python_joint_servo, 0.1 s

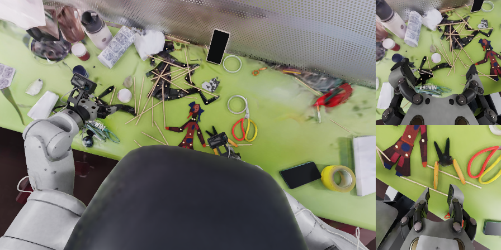R joints -68 -36 30 -131 -54 30 64, 262 -113 67, 33 26 -91, 61 -79 0, 46. L joints 110 -80 -123 -134 52 -30 -62, 349 353 210, 77 -18 -61, -25 -97 -2, 121. Camera 178 8 960, 18 5 -98, 25 -97 0
right.servo_j([-1.189, -0.634, 0.530, -2.295, -0.944, 0.518, 1.122])
right.gripper.move(0.046)
left.servo_j([1.914, -1.395, -2.148, -2.337, 0.916, -0.517, -1.077])
left.gripper.move(0.121)

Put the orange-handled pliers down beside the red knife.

right.servo_j([-1.177, -0.675, 0.521, -2.282, -0.963, 0.551, 1.145])
